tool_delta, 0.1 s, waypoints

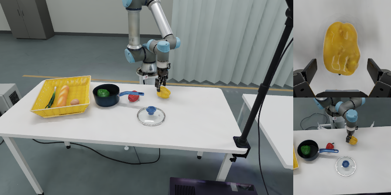R 103 660 1095, 1 100 0, -50 0 -86, 88. Camera 720, 0 56 83, 100 0 0

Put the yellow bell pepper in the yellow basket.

R499500536500499499460
